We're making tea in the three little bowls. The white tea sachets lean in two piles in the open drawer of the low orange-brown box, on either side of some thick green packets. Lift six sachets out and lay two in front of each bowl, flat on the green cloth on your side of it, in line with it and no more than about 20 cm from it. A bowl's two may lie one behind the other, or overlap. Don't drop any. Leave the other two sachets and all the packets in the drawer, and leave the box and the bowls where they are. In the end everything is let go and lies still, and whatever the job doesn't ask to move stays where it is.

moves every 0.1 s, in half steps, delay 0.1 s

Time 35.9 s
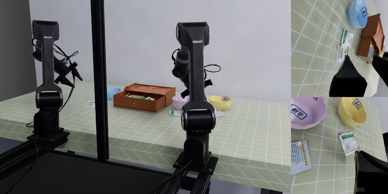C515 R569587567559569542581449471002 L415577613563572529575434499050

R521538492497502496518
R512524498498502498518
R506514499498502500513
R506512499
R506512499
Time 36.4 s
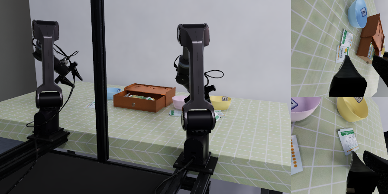C515 R572591566560568542580447471018 L415576613563572529575434499050

R506512499
R506510499
R496512503500502500521
R489514506502500500521
R478518512502500500521
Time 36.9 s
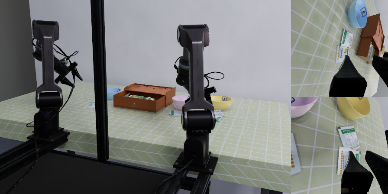C515 R573594565561569540580447470033 L415576613563572529575434499050

R466518516502500498511
R462508516500500498506
R464494518
R464464516502500514500
R464440514501500528500
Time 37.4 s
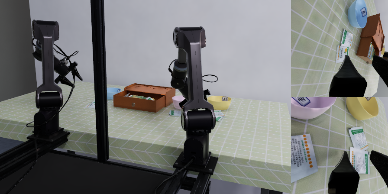C515 R566596568560569541580448471049 L415576613563572529575434499050

R429420526501500544493
R397408539503500554493
R364418549503498554492
R348430549501496553495
R338446551500496549494
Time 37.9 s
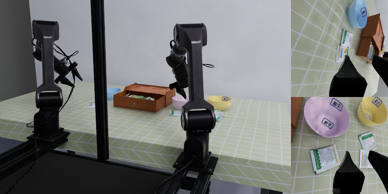C515 R550582576537583541591475468040 L415576613563572529575434499050

R336460551499496545500
R334474554499496543495
R334480554497496543500
R335488555497498543494
R333494556499498545495
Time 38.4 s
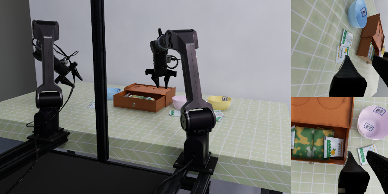C515 R517575588510590541595504468032 L415576613563572529575434499050

R337508557500498547494
R339516559500498551500
R359530554500498551494
R380538548500498551495
R415540536500498536500
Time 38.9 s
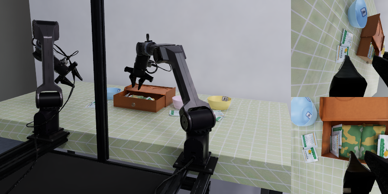C515 R487580600482590541589533468023 L415576613563572529575434499050

R438534532504498524500
R463514520506496511500
R476496512507496507500
R483484505507496505500
R485480505507496505500
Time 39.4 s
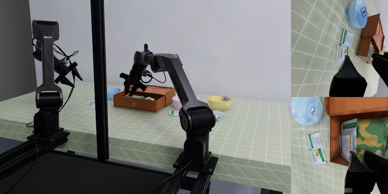C515 R479589604472587539584543466022 L415576613563572529575434499050

R487480504507496503500
R486482502507496503500
R488482502504496501500
R490486502
R496488501
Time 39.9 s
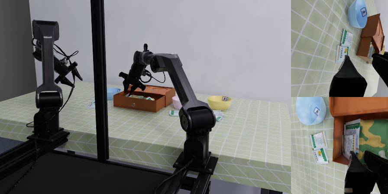C515 R478587605470586541584545468022 L415576613563572529575434499050

hold
R501504496
R501502496
hold
hold
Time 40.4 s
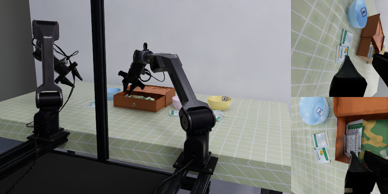C515 R477586605470586541584545469022 L415576613563572529575434499050

hold
hold
R501504506503500506500
R500508510508498509500
R500510512507498507500
R500510514505500503500
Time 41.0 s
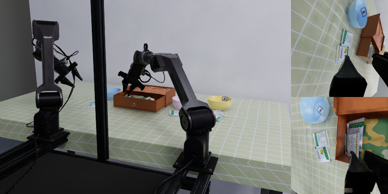C515 R476587605467585541583547470022 L415576613563572529575434499050

R498510514
R495516517
R494524515
R492530511
R489520508498502500488
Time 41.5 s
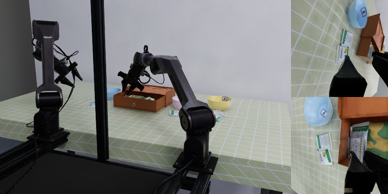C515 R475588608465583543582549471022 L415576613563572529575434499050

R485508507498500500489
R487500506498500498483
R489498506498500498488
R496502503
R498504500
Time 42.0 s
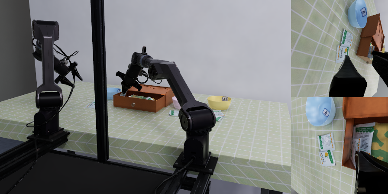C515 R473588609465584542582549471000 L415576613563572529575434499050

R510486498502504498500
R520466499504504497500
R530424495506504497500
R535388492506504499500
R536382494508504501500
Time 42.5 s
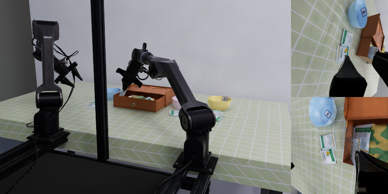C515 R474581608466583543583549472000 L415576613563572529575434499050

R532386497511506502500
R520428501509506503500
R514468500
R511494502
R509502505
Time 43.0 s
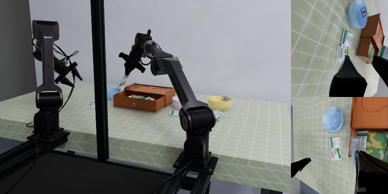C515 R477564607465581547581551473000 L415576613563572529575434499050

R509502507
R509502507
R509502507
R507500505
R505498503
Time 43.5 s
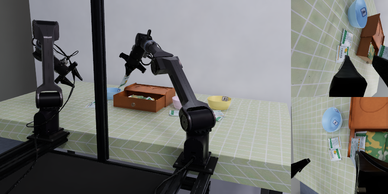C515 R478564608466581548581551472000 L415576613563572529575434499050

hold
hold
hold
hold
R514498488
R523498480
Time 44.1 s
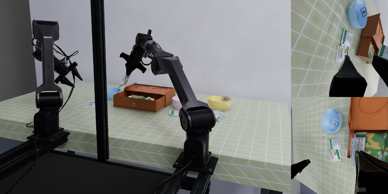C515 R479564608466581548581551471000 L415576613563572529575434499050

R541492465503498504500
R568484442503496508500
R589480423504496510500
R605478412506498511500
R610478407506498511500
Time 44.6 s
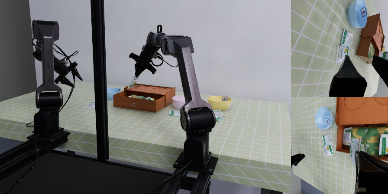C515 R492563596464581547580552471000 L415576613563572529575434499050

R612486405506496513500
R610492403504496513500
R608504403505496515500
R608514403505496517500
R598540407506494521500
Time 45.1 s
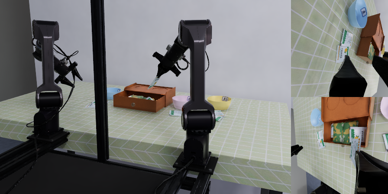C515 R517561576458576550575560472000 L415576613563572529575434499050

R589564410504492524500
R561594429504490524500
R542612448506492523500
R516612471506492521500
R503608483503492518500
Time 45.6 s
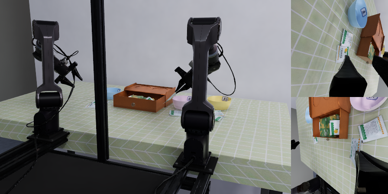C515 R536580560447568551566571474000 L415576613563572529575434499050

R495584495504494513500
R491564497504496510500
R490536500503496508520
R492518499501498506520
R494508501501498506514
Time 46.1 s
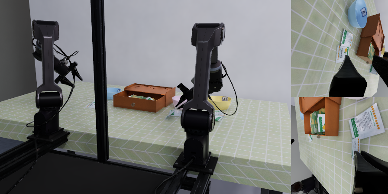C515 R536591559444565551563574476011 L415576613563572529575434499050

R494506499
R494506499
R492504499499498506500
R491502497
R497506496501498504521
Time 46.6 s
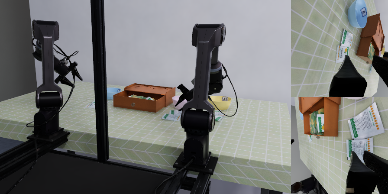C515 R536592560443564551563574476019 L415576613563572529575434499050

R505510495500500502521
R521514491500500502521
R530516487500500500511
R534508484500500500506
R534500482
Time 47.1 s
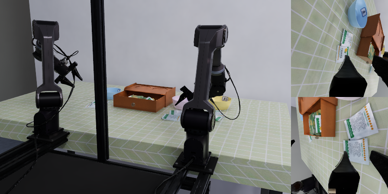C515 R539594559443563552561575476048 L415576613563572529575434499050

R523470482498500500500
R517444483498502500500
R523414478500506500500
R532398472502508498500
R538410470502510498500
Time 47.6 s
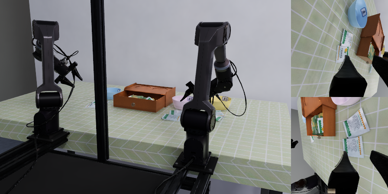C515 R544586555443563553560576473049 L415576613563572529575434499050

R540430469500508498500
R527458479
R515476491
R506486499
R504490501
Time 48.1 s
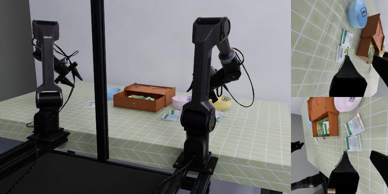C515 R550577550445563555558576470049 L415576613563572529575434499050

R505488503
R505488503
R504490501
R502494502
hold
hold
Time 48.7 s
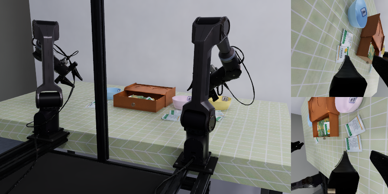C515 R550575550446563556559575471049 L415576613563572529575434499050

hold
hold
hold
hold
hold
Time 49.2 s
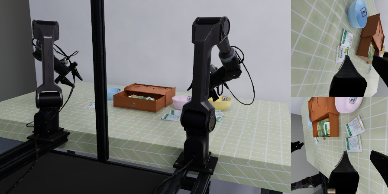C515 R550575550446563556559575471049 L415576613563572529575434499050

hold
hold
hold
hold
hold
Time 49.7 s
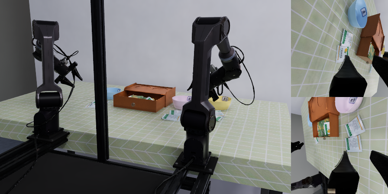C515 R550575550446563556559575471049 L415576613563572529575434499050

hold
hold
hold
hold
hold
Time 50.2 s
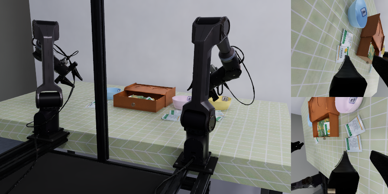C515 R550575550446563556559575471049 L415576613563572529575434499050

done
